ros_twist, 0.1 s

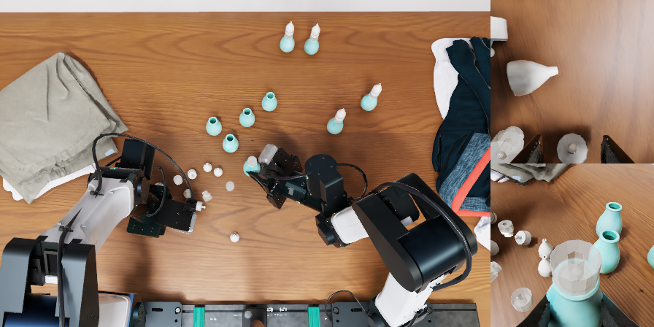R 308 5 68, 49 79 -37, 85 -52 -1, 27. L 204 200 25, -3 -17 -99, -98 18 0, 38. Camera 24 30 908, 33 -1 -94, 0 -100 1

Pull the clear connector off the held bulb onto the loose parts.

right_twist: {linear: {x: 0.000, y: 0.000, z: 0.000}, angular: {x: 0.00, y: 0.00, z: 0.00}}
right_gripper: {position: 0.016}
left_twist: {linear: {x: -0.022, y: 0.015, z: 0.099}, angular: {x: -0.24, y: 0.22, z: 0.01}}
left_gripper: {position: 0.039}
